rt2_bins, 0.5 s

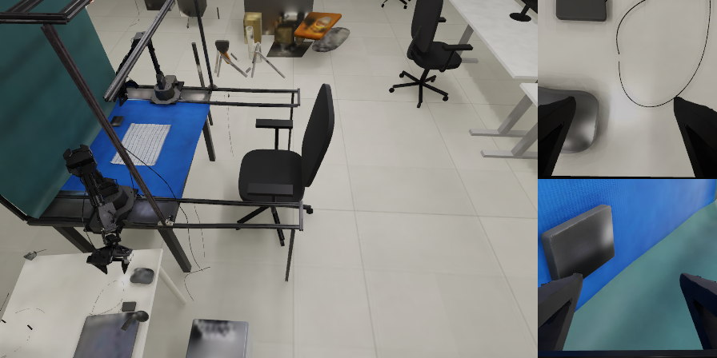R 240 -259 111, -4 86 -50, -1 50 86, 66. L -198 870 114, 3 52 -85, 99 11 10, 66. Camera -878 1291 1326, 4 -62 -78, -100 -7 0

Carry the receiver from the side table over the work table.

0 128 128 128 128 128 128 2 111 151 101 136 137 127 1
